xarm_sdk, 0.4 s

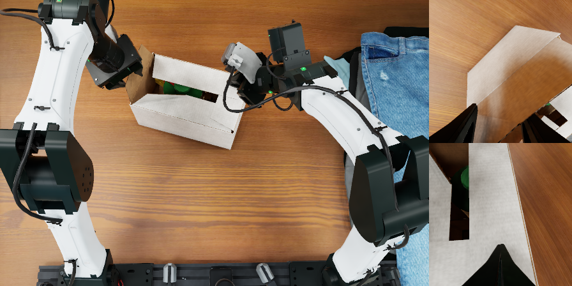R 424 -26 132, 32 64 -70, 91 -42 3, 0. L 421 194 160, 9 -25 -96, 48 -84 26, 40. Camera 29 35 866, 32 -3 -95, -1 -100 2
right.set_servo_cartesian([423.7, -26.5, 132.3, 177.6, -45.5, 66.8])
right.set_gripper_position(0)
left.set_servo_cartesian([420.8, 193.7, 159.7, 164.8, 2.7, 29.0])
left.set_gripper_position(370)

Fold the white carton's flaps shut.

right.set_servo_cartesian([417.5, -26.2, 124.5, 178.7, -44.0, 66.0])
right.set_gripper_position(3)
left.set_servo_cartesian([418.6, 185.7, 169.3, 165.4, 6.8, 47.3])
left.set_gripper_position(373)
